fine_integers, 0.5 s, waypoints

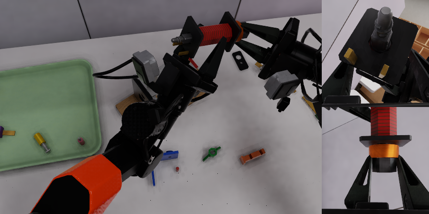R 419 -150 322, 52 84 11, 26 -29 92, 30. L 401 -86 343, 64 -58 51, -76 -38 52, 65. Camera 71 47 912, 36 -5 -93, -14 -99 0
41897,-14989,32205,9083,17906,22451,3007,40106,-8615,34347,11704,-514,15734,6546

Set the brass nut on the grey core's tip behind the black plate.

41905,-14988,32210,9126,17954,22378,1952,37317,-5976,33334,11720,-482,15735,6628
